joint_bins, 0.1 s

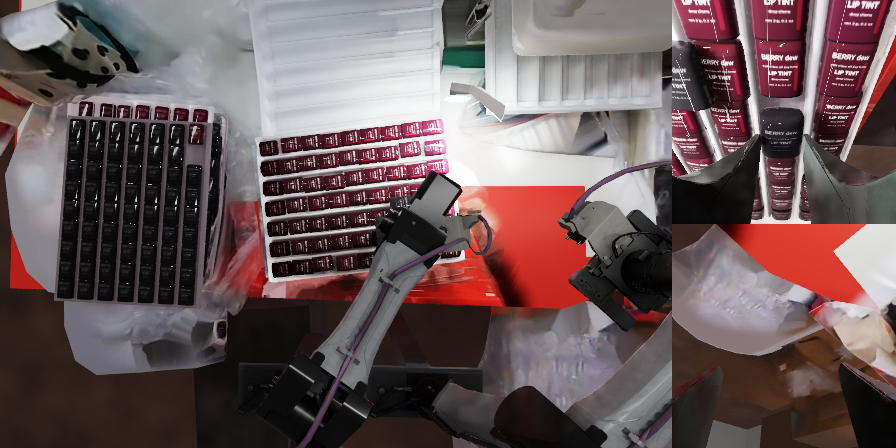R joints -43 109 110 -91 0 -90, 228 -395 281, -2 1 -100, 73 -68 -2, 87. L joints -34 111 81 -56 3 49, 299 -49 139, 2 -7 -100, -99 -12 -1, 30. Camera 295 -2 939, 4 6 -100, 0 -100 -6

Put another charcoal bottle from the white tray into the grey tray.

128 128 128 128 128 128 255 135 131 135 126 128 125 77
